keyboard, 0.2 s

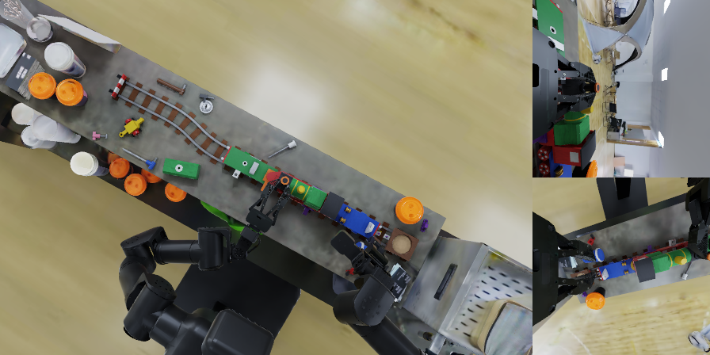R 295 1250 -110, 14 96 22, 67 -26 70, 28. L 54 1285 82, 54 1 84, 84 -1 -54, 21. Camera 1438, 0 100 8, 100 0 0

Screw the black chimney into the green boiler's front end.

R> z2 L> a2 w1 e9 x3
